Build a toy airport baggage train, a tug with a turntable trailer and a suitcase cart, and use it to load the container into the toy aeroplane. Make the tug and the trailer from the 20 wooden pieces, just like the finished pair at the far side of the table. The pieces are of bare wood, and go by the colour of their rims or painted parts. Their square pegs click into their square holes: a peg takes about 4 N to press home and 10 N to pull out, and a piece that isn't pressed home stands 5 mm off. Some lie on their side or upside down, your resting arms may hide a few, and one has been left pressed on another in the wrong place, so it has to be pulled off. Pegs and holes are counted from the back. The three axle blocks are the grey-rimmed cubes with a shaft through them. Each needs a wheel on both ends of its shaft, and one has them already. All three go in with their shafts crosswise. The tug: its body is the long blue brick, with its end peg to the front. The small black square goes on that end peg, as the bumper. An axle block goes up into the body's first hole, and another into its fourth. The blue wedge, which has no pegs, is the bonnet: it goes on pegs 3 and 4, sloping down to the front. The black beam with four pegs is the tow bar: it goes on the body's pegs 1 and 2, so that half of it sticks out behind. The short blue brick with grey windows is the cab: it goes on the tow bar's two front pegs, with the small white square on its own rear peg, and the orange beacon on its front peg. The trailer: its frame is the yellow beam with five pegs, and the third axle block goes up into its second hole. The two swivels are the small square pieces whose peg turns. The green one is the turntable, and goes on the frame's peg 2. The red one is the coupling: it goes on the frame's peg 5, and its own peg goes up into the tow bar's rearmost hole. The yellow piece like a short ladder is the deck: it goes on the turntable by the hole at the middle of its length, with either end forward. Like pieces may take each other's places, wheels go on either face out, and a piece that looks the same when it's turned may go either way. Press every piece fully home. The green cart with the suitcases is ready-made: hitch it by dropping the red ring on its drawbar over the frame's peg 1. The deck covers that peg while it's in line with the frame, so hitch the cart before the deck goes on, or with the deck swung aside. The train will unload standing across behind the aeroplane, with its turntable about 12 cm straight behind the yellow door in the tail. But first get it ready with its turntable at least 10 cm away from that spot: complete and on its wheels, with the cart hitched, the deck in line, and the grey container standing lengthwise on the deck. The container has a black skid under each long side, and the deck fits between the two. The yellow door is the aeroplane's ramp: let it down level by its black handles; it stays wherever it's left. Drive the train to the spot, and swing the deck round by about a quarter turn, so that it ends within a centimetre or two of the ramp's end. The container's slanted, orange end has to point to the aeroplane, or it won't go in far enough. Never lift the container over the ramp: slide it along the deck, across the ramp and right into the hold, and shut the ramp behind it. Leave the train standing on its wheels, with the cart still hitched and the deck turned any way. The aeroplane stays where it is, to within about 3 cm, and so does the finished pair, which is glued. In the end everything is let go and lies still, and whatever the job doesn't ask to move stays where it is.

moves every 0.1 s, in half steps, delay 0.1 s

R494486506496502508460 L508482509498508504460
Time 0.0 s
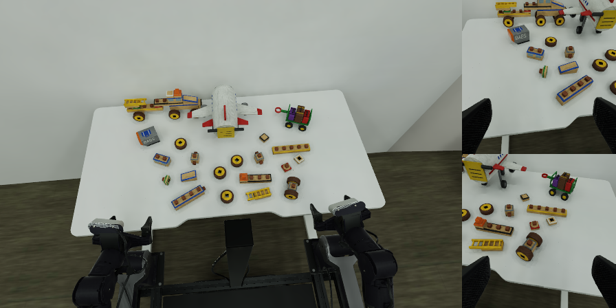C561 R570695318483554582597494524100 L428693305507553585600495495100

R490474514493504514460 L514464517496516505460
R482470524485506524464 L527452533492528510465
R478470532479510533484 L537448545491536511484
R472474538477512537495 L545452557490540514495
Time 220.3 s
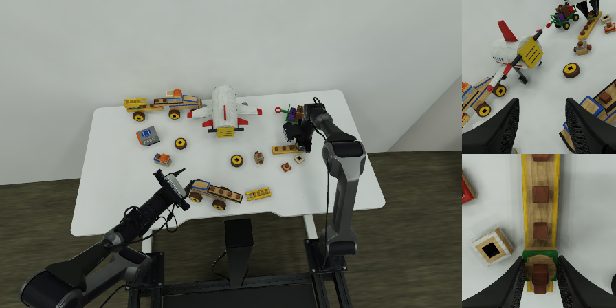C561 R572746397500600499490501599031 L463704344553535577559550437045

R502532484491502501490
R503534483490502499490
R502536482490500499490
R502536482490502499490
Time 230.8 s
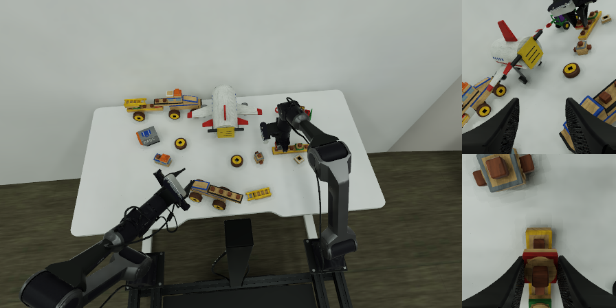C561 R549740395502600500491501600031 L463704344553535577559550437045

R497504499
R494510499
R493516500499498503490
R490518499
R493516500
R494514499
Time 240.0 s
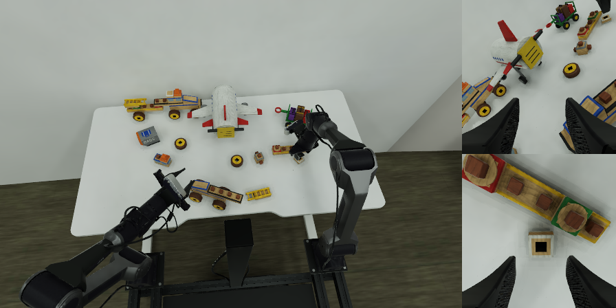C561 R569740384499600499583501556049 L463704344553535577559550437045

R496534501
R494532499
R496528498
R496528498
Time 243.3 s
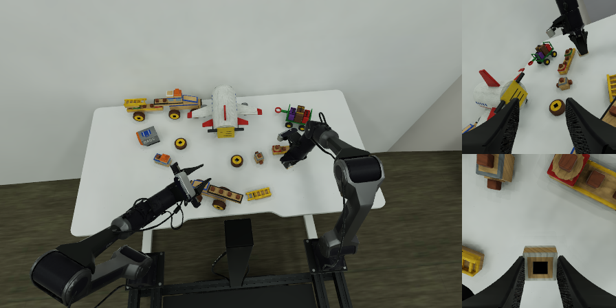C561 R553737371475597496582523553031 L478697343574523563545552428045

R441454458498500530490 L547492481500526493500
R432448451499500534490 L554492476500530493500
R445456464500498526490 L541492482498524494500
R446452466502498528490 L542494480498524494500
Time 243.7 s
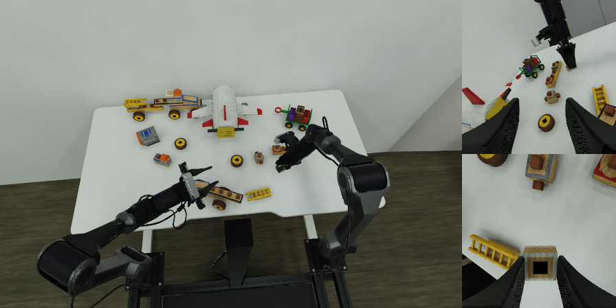C561 R545731364462592495578535551031 L485697340582521553537551422045

R441448462501500531490 L545498477496526493500
R431442454502500535490 L550500474496530493500
R449454467502498528490 L537498480497522495500
R449450467502498528490 L536498481497520495500
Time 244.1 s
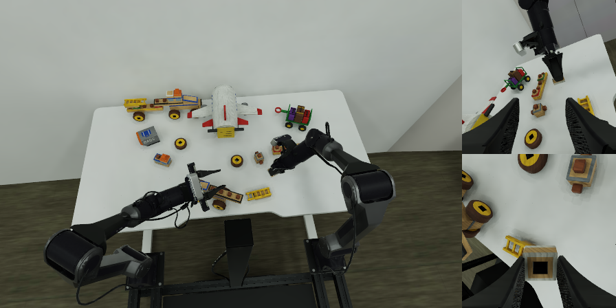C561 R536726358449586496573546550031 L491697337589520541528548417045

R444444463502498532490 L541500482495522496500
R436436458503500537490 L546502482492524496500
R434432455504500538490 L533500485495518496500
R434428455505500540490 L518500491498510497500
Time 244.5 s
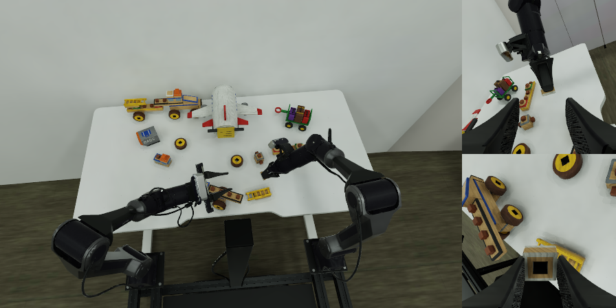C561 R528720352437578497567556549031 L496697335593519531520545413045

R438430457507500539490 L509498496
R439428459507500539490 L508498497
R441428462507502539490 L506498498
R447432468507502536490 L506496498
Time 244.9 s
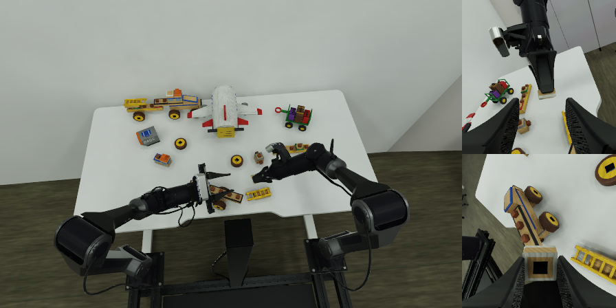C561 R519711345424565499556567548031 L497698335594519529518545412045

R461444478506502527490 L504496499
R468454485505500523490 L503498498
R471458488505500518490
R471462488507498517490
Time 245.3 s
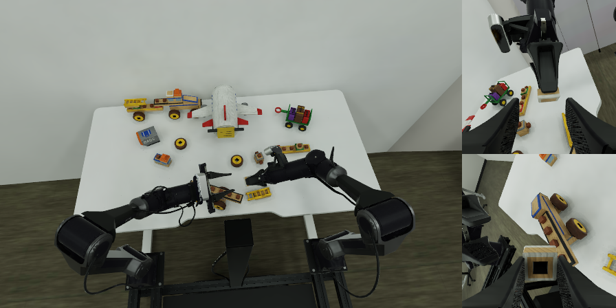C561 R513705340416554500548574548031 L498697335594518528518545412045

R475464490507500514490
R478466493506500513490
R481466493506498513490
R481468493506498513490
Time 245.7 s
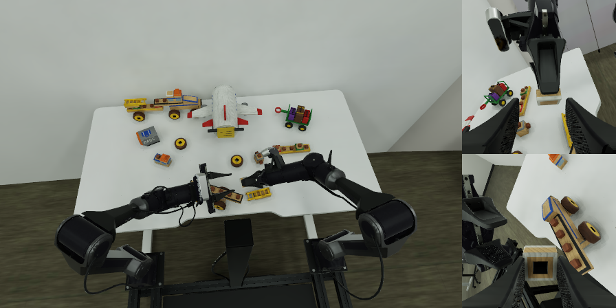C561 R510703338414550501545576548031 L498697334594518528518545412045

R481468493506498513490
R481468493505498511490
R488472496506498508490
R493474500506500508490
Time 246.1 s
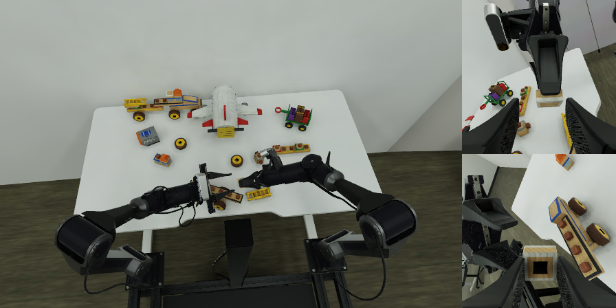C561 R507702337412548501542577548031 L498697334594518528518545412045

R494476502506500508490
R496476501504500507490
R496478501504498507490
R496478501504498507490
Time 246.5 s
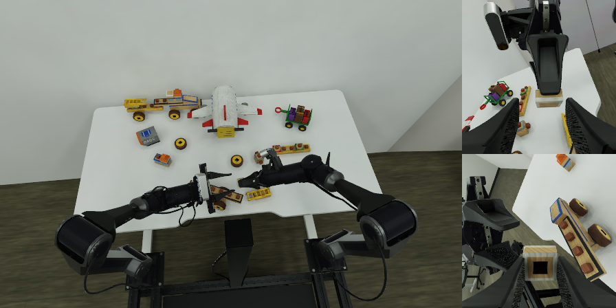C561 R507701337412547501542577548031 L498697334594518528517545412045

R496480501504498507490
R496484501503498505490
R497488499
R497492499
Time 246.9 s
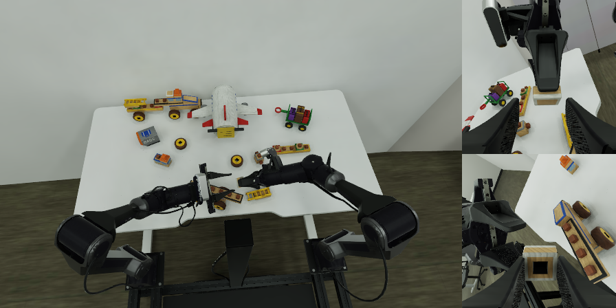C561 R507700337411546502540577549031 L498697334594518528517545412045

R498494501
hold
hold
hold
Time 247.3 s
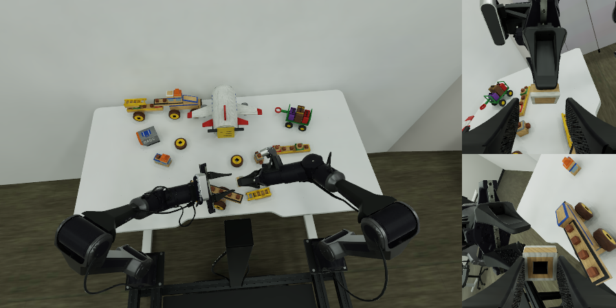C561 R506699337411545501540577550031 L498697334594518528517545412045

hold
L514504503498498501500
L525508505
L528510510497494499500
L517508515498494501500
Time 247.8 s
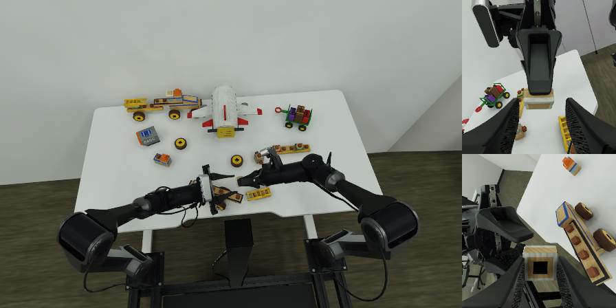C561 R506699337411545501540577550031 L501698333595518527516544412045

L514506517498494501500
L513504516
L514504514
L514504514
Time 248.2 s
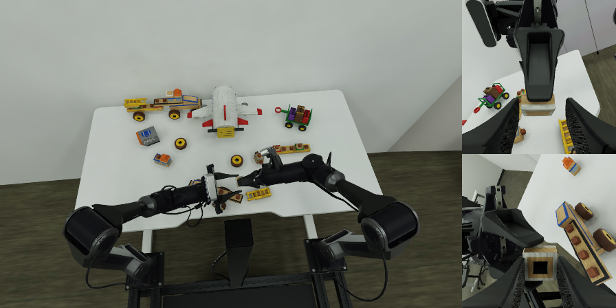C561 R506699337411545502540577550031 L504699334595518527517543411045

L514504514
L513504516
L507504514
L502502511
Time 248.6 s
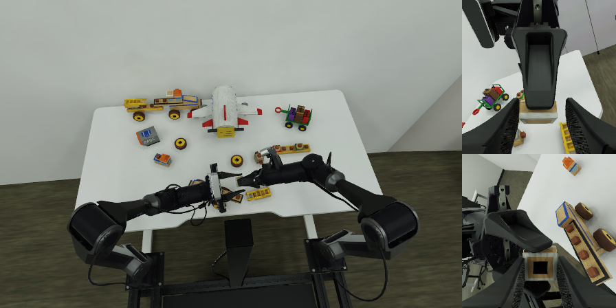C561 R506699337411545502540577550031 L506699335594518527517543412045

L499502510
L498502508
L498502508501496502460
L498502508501496502460
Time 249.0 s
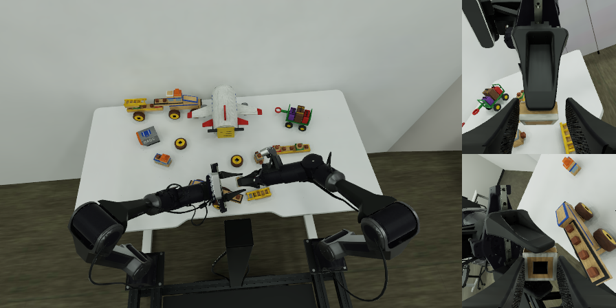C561 R506699337411545501540577550031 L507699336594518528518543412038

L499502503501498502470
L499504503498498501470
L499504503498498501470
L499504503
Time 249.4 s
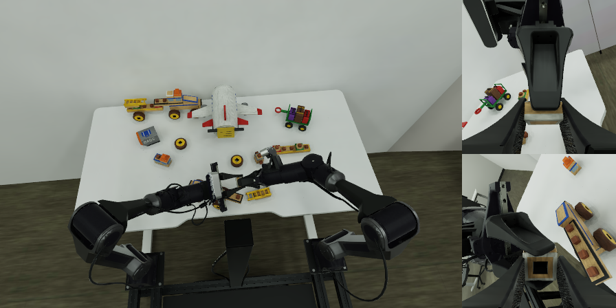C561 R506699337411545501539577550030 L507699336594518529519544412031

hold
hold
hold
R500500500500500500516 L495500518506494508490
R500500500500500500516 L490496535513490516490
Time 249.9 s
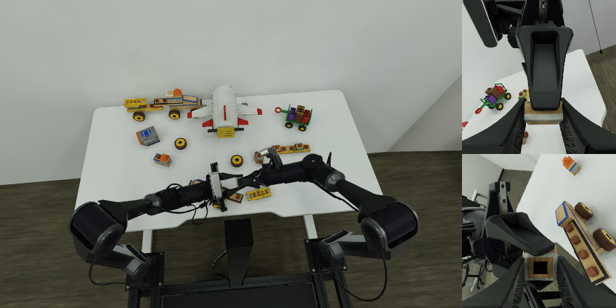C561 R507699337411545501540577550031 L507699337594518529519544412031

R518492498500500500513 L481506555518486527490
R537484497 L477508563520484530490
R548474490 L470518570521482536490
R554476488 L466520568521484539490
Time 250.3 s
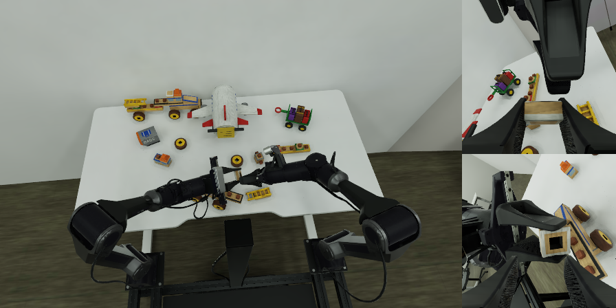C561 R510697338410544503540578549045 L505702345587530538518552417031

R538486492 L464522565520486537490
R520496494 L461524564518486538490
R509502496 L457526562516486539490
R508502497 L453524563515486541490
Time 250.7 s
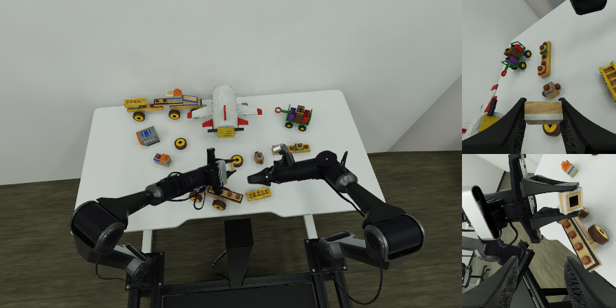C561 R515694337410544502539578549045 L498707356573547550511565425031

R506502498 L450520562513486542490
R505502497 L446520560510486541490
R503502498 L445514562513490542490
L445510562515492541490
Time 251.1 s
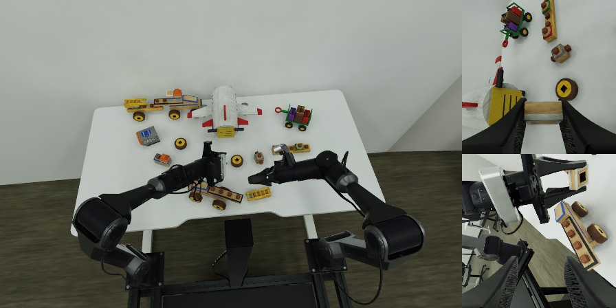C561 R515694337410544502539578549045 L491711365557558558502569428031

L443514547508490538490
L439522531500488536490
L434520534499488539490
L434512546503490541490
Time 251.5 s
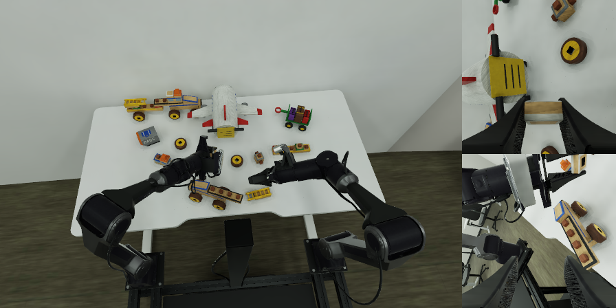C561 R515694337411545501540577550045 L482715372539568562491570429031

L431508548502492542490
L427508546500490543490
L423510539498492544490
L422510535495490544490
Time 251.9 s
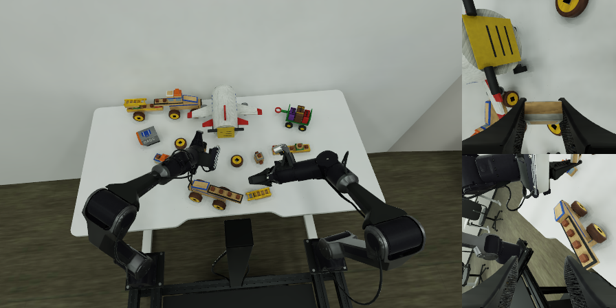C561 R515694337411545501540577550045 L470719379515577562477564427031

L420508531494490545490
L419506530492492546490
L418504525489492545490
L418504521488494544490
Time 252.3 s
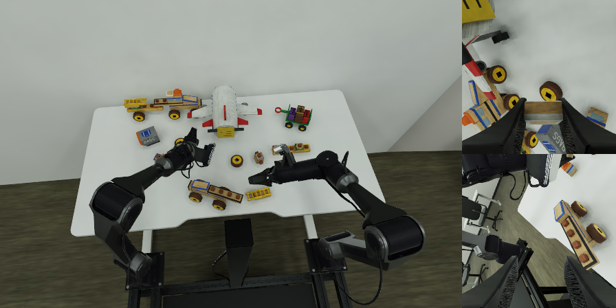C561 R515694337411545501539577550045 L460721383494581558468554422031

L417502516485494543490
L418502514483492543490
L418502511481492544490
L418504506480492542490
